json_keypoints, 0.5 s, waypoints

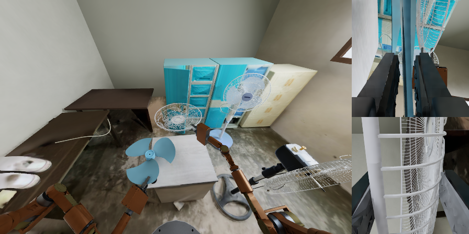R 770 -141 870, 80 58 -14, -10 -9 -99, 30. L 422 169 771, 91 -42 0, 8 18 98, 7. Base. Camera 207 -1 1459, 76 0 -65, 0 -100 0
{"right": {"points": [673.5, -210.4, 886.3, 772.4, -138.4, 894.4, 767.2, -143.2, 844.8]}, "left": {"points": [312.6, 219.0, 771.0, 422.9, 171.6, 784.0, 420.7, 166.8, 757.6]}, "base": [0.0, 0.0, 0.000]}

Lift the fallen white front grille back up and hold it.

{"right": {"points": [673.5, -210.3, 886.4, 771.9, -138.8, 889.3, 767.7, -142.6, 849.9]}, "left": {"points": [316.3, 31.1, 744.6, 426.7, -16.1, 754.7, 425.0, -19.7, 734.7]}, "base": [0.0, 0.0, -0.001]}
